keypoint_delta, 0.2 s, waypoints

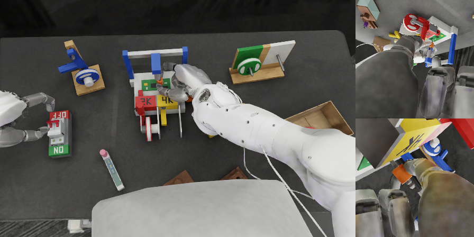R -55 765 421, -78 60 18, -19 5 -98, 16, tips -37 -81 196, -35 -104 194, -16 -72 106, 1 -77 95, 21 -84 84. L -291 611 242, 37 91 19, 14 -26 96, 33, tips -46 74 198, -44 116 198, -17 71 106, 1 78 96, 18 81 87. Camera 840, 0 93 37, 100 0 0

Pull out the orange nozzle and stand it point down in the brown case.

R509494503498500487503499513t500500500l500500500 L500500500501499504499501496i500500500
